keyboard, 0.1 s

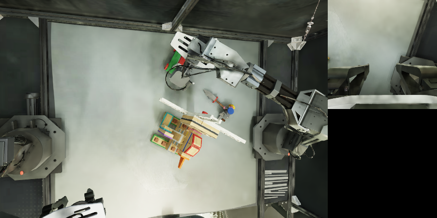R 239 617 180, 11 96 25, 89 2 -46, 22. L -101 513 -241, 1 100 -5, -97 0 -22, 49. Camera 711, 24 97 -4, 97 -24 0

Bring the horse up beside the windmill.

R> x22
